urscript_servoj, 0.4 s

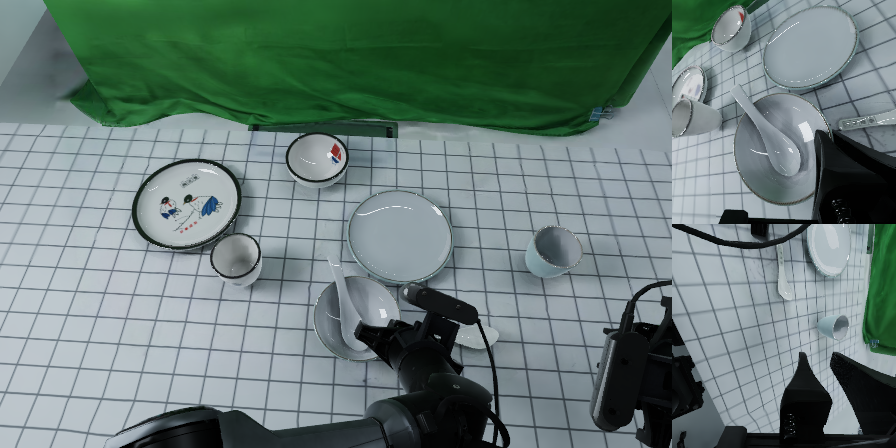R joints 13 57 -38 -4 41 -71, 231 -243 167, 48 11 -87, 87 -13 47, 34. L joints -68 115 -72 49 57 -78, 269 -8 57, 58 17 -79, -21 -92 -34, 7. Camera 85 63 676, 49 4 -87, 8 -100 0
servoj([0.2254, 0.9979, -0.6664, -0.0688, 0.7101, -1.2419]) # right
rq_move(168) # right
servoj([-1.1812, 2.0060, -1.2560, 0.8529, 0.9961, -1.3685]) # left
rq_move(237) # left

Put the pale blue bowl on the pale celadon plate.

rq_move(167) # right
servoj([-1.1813, 1.9821, -1.2649, 0.8453, 1.0248, -1.3506]) # left
rq_move(255) # left
